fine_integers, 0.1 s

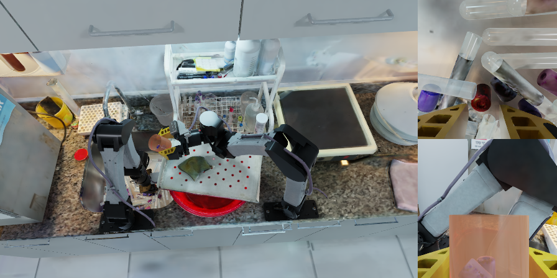R 195 145 235, -17 99 0, 98 17 9, 50. L 199 265 -186, 2 -16 -99, -99 -16 0, 24. Camera -197 -5 967, 48 -1 -88, -6 -100 -2
19504,14493,23520,-10352,-13478,-11505,4992,19902,26505,-18610,23081,-19588,1847,2365

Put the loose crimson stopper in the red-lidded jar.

19505,14493,23517,-10355,-13478,-11503,2958,19804,26402,-19413,23100,-19560,1733,2242
